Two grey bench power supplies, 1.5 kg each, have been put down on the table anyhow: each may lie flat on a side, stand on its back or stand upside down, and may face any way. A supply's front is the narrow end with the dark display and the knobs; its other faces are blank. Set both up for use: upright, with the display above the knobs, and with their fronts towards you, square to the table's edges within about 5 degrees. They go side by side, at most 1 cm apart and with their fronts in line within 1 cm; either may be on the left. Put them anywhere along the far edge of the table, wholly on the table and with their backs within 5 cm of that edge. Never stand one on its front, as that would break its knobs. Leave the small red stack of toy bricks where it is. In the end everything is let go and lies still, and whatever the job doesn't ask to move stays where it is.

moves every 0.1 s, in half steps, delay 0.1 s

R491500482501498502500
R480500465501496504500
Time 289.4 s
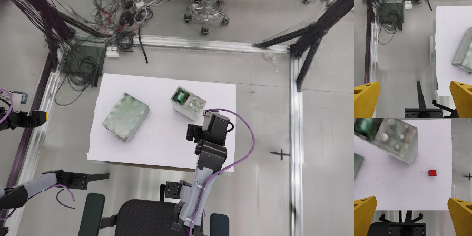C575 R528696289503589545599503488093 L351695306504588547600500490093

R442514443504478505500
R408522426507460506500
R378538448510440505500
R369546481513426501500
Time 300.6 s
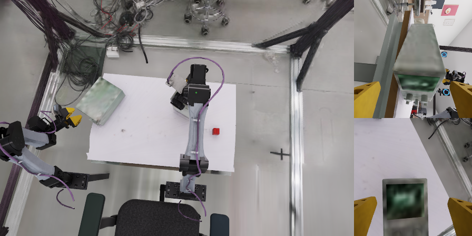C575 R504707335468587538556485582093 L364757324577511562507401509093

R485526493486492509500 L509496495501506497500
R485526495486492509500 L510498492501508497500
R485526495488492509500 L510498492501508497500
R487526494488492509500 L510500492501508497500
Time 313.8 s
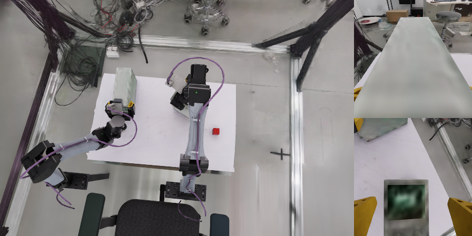C575 R503706335467587537555486582093 L430738334504531595600500496081

R490526495487496505500 L539492496508516499490
R492526495487496505500 L532532488495520510490
R492526495487496505500 L533518490498518507490
R490524495487496505500 L536506493500518504490
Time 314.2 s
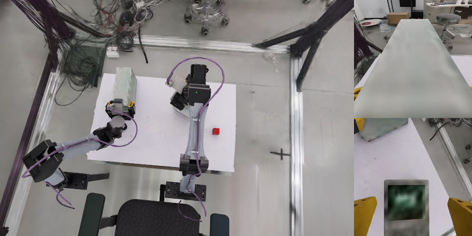C575 R503707335466587537555486583093 L430738334504529596600500496081

R492524495487496505500 L535506491499518503490
R490524495489496504500 L537506490499518503490
R490522497489496506500 L535506491499518503490
R490520497489496506500 L535508491500518504490
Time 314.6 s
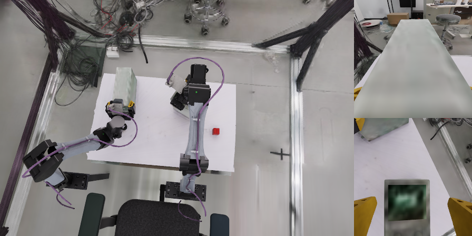C575 R503707334466587536555487583093 L430738334504529596600500496081

R490520497489496506500 L536506493499518503490
R490520497489496506500 L536506493499518503490
R490520497489496506500 L535506491499518503490
R490520497489496506500 L537506490499518503490
R492518497491496504500 L536508493499518503490
R494508496494496502500 L536508493499518503490
R497498497 L536506493499518503490
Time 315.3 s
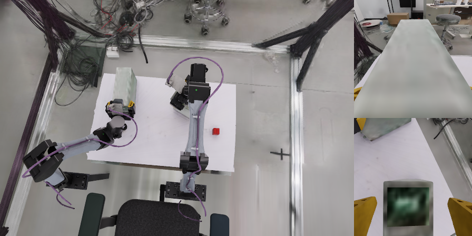C575 R502710335464588532554491584093 L430738334504529596600500496081

R497494497 L536506493499518503490
R497496499 L536508493499518503490
L538506492499518503490
L536506493499518503490
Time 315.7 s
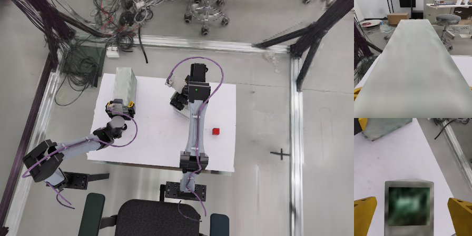C575 R502710334464588532554492584093 L430738334504529596600500496081

L536508493499518503490
R497506497499500496500 L529506487497522503490
R494512496496500491500 L523506481497524503490
R497524497495502487500 L521506481497528503490
R503538497491504482500 L519506482494532502490
R503552497487504477500 L520506486494534502490
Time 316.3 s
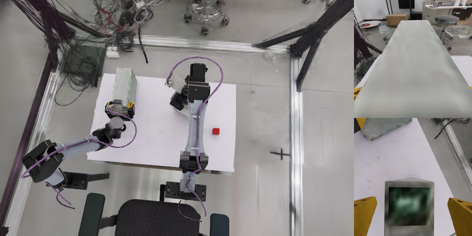C575 R502710334465588531553491584093 L429738333506528596600500494081

R507560502486504473500 L521506488495536504490
R510566505486506473500 L525506488495532504490
R513572506485508471500 L530506489494528502490
R515568505486508473500 L529506491494524502490
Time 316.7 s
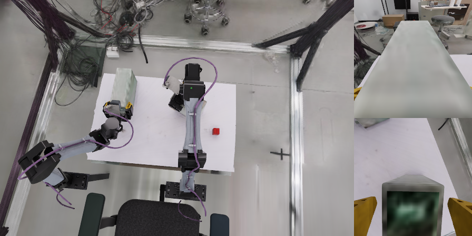C575 R501716334473593525552492585093 L428738333510527596599500490081

R514560510488508475500 L525506493495522504490
R514548510492508478500 L523504493495520504490
R511540507495508481500 L521504494495520504490
R510528505496506484500 L523504493494520502490
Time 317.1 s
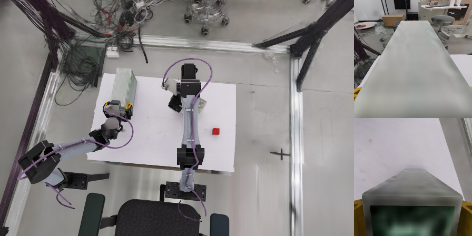C575 R502723334480596520552493585093 L428738333510527596599500490081

R508520503498506488500 L523506493494520502490
R508516503500506489500 L523506493494520502490
R506516504498506490500 L523506493494520502490
R506516504498506490500 L523506493495520504490
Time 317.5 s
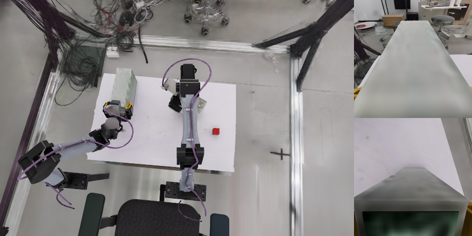C575 R503724334483597519552492585093 L428738333510527596599500490081

R506516504499504492500 L523504493495520504490
R503514503499504492500 L521504494494520502490
R503514503499504492500 L521504494494520502490
R503514503499504492500 L521504494495520504490
R503514503499504492500 L521504494495518504490
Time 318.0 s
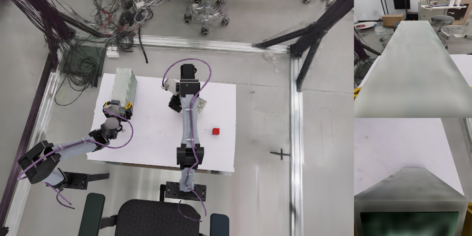C575 R503724334483597519553492585093 L427738333510528596599500489081

R503514503499504492500 L523504493495518504490
R503514503499504492500 L523504493495518504490
R505512502500504494500 L523504493494518502490
R505506502 L523506493494520502490
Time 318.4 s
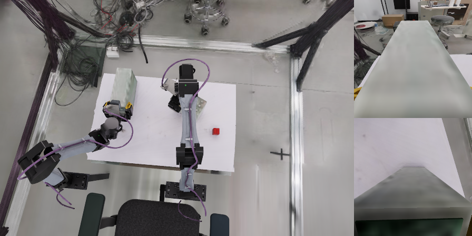C575 R503726334486597519553491584093 L427738333510528596599500489081

R503504503 L523504493494520502490
L523504493494518502490
L523504493495518504490
L523504493495518504490
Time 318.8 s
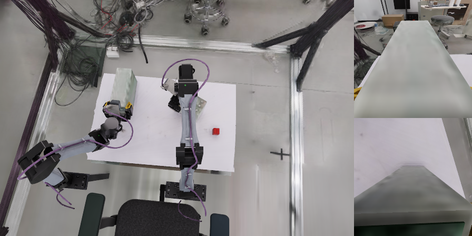C575 R503726335487597519554491584093 L427738333510528596599500489081

L523504493494518502490
R500500500500500500460 L522504490497516503514
R500500500500500500460 L520504484499512503512
R503472507510500498460 L520504486497512503511
R504444516523500498460 L527488492501512497500
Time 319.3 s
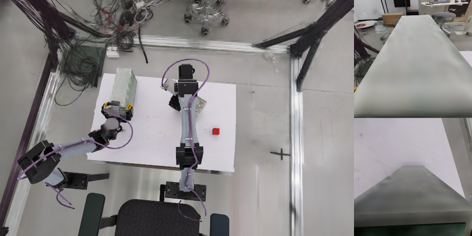C575 R503726335487597519554491584081 L426741332510530595599502489092

R515414516532498501460 L530474482502512495500
R523386515544498505490 L527468469503512497500
R517348517556502517490 L521450437503512497500
R508310521567504530490 L514428411503512497500
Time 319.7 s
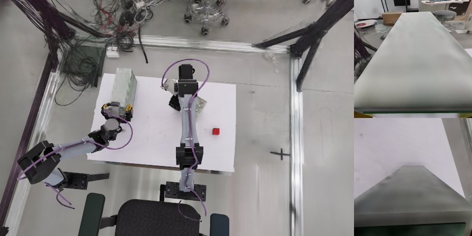C575 R503726335487597520554490584081 L425742330509531595599503489092

R483288534575516540490 L509404405488512492500
R456272547582526546490 L506392414474512488500
R428264559587538550490 L499400430455514489500
R406256563591542553490 L502414437443516491500
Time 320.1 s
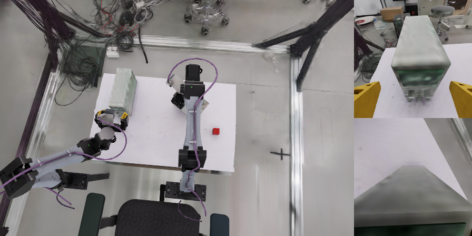C575 R505722338480593529566491574081 L422731318510538592599503488092

R399248568595546554490 L499432436430522495500
R403238571598550555490 L492448433421526495500
R418228576603556553490 L475448433419526496500
R432216581608560553490 L471440428421526494500
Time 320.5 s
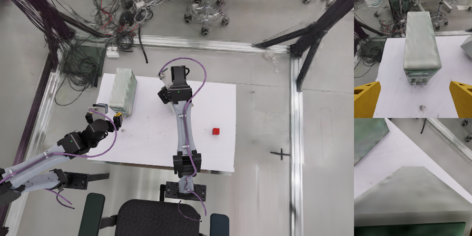C575 R490718343476587544583495555081 L419719314511562578599499486092

R442204584612566554490 L465430425428526491500
R444192585616568557490 L463426424434526489500
R444184583620570557490 L464436428445524491500
R443176581624572558490 L468442433456526491500
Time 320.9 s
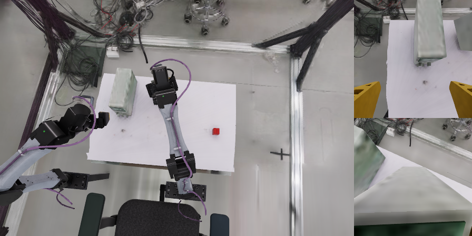C575 R479716349486579559596496528081 L409707310513581557599493487092

R450180583628572556490 L484456440469526492500
R460186586631574558490 L497462452479526491500
R475202586638566555490 L516470462488524490500
R486210582645558555490 L526472473492522486500
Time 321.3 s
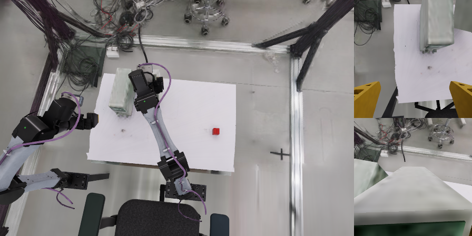C575 R465713353499568574600499503081 L401703305512589544599493487092

R502244563637544547490 L533472479498520484500
R507280547630536539490 L533470485500518483500
R511300524624532534490 L534470487500518483500
R509322501617528533490 L534470487502518482500
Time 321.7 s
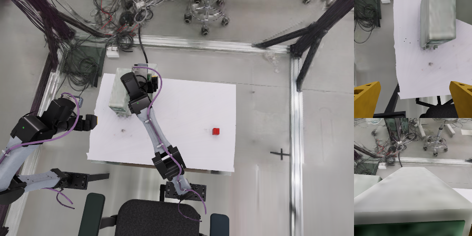C575 R461715358505557582600500494081 L400703304512590541599493486092

R508352469607522530490 L534468489502518482500
R504380443595516526490 L534468489502518482500
R501406434581512523490 L534468489503516484500
R501428440566510522490 L534468489503516484500
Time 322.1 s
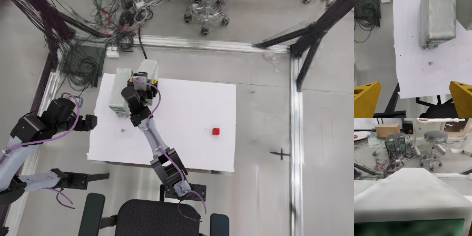C575 R461718354509534594599502490081 L400703303512591541599493485092

R499448451552506519490 L535468491503516484500
R502470454542504516490 L535468491502516482500
R501488457535502514490 L535468491504516482500
R502504459528500511490 L535468491504516482500
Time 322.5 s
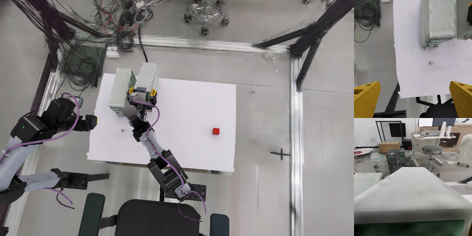C575 R460722344511517598599503488081 L400703303512591540599493485092

R501502468526500512490 L535468491504516482500
R501502474526500512490 L535468491504516482500
R499500481526502512490 L535468491504516482500
R500500483526502514490 L535468491504516482500
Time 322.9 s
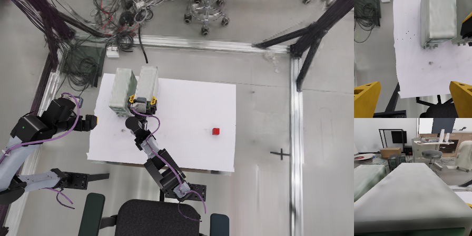C575 R459728337511509599599502489081 L400703303512591540599493485092

R501518487515500507490 L533468492504516483500
R503534490505498502490 L528474494503512486500
R509574490486498490490 L519482495503508490500
R515606490471498479490 L516488496502506493500
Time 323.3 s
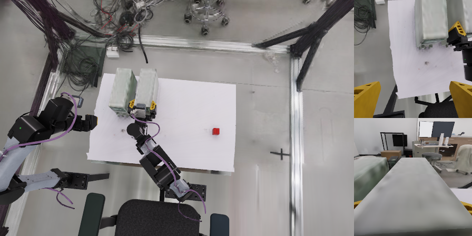C575 R458735333510506599599500490081 L402701303517590540598489482092

R511548500486500490490 L514488497502506493500
R508512505497500499490 L512488498502506493500
R508512505 L512490498502504493500
R508514505 L511490496502504495500
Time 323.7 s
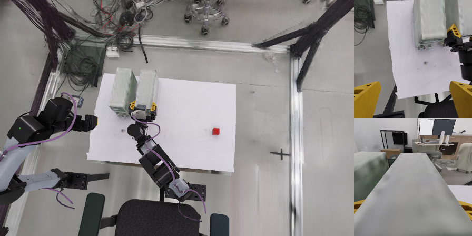C575 R459736333510507599599500490081 L402700303518590540597489481092

R508514505 L513490495502504495500
R508514505 L512490498502504495500
R508514505 L510490498502504495500
R508514505 L512490498502504495500
R508514503 L512490498502504495500
R506512504 L512490498502504495500
R506512504 L512490498502504493500
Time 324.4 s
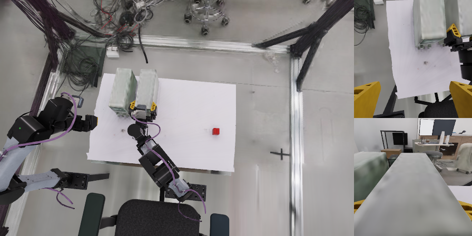C575 R459736333510506599600500490081 L402700303518590540597489481092

R506512504 L512490498502504493500
R506512504 L510492498502504495500
R506512504 L510492498502502495500
R505512502 L508492499502502495500
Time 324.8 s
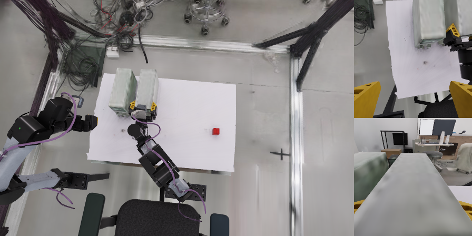C575 R459736333510506599600500490081 L403700303519590540597488480092

R505512502 L508492499502502495500
R505512502 L508492499502502495500
R505512502 L508492499502502495500
R505512502 L508492499502502495500
R505512502 L508492499
R505512502 L508492499
R505512502 L506492500
R504512500 L506492500
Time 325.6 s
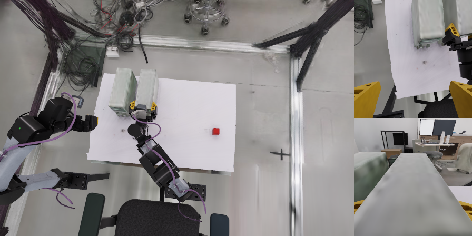C575 R459736334510506599600500490081 L403700302520590539597488480092

R504512500 L506492500
R504512500 L506492500
R504512500 L504492500
R504512500 L503492501
R504512500 L500494500
R504512500
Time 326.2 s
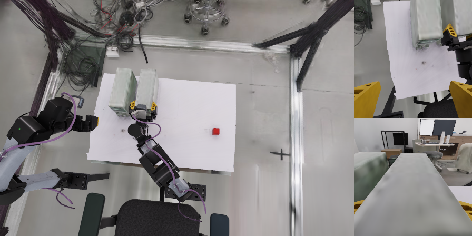C575 R459736334509506599600500491081 L404700303521589540597487479092

R504512500
R504512500
R504512500
R503506501497502499514
R500500500500500500513
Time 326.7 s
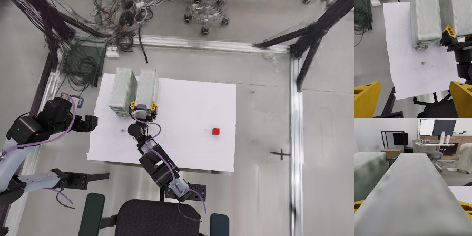C575 R459736334509506599600500491081 L404699303521589541597486479092

R500500500500500500512
R493482498
R487454494508498503500
R488438492510500505500
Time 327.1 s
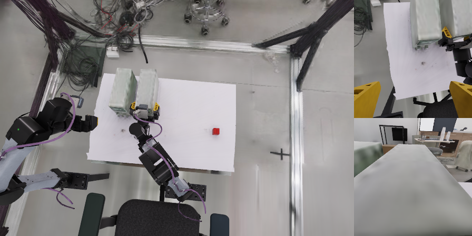C575 R460741334510511599599498490092 L404699303521589541597486479092

R491406493505498509500
R493370492502496516500
R496354500491490533500
R501354508480488548500
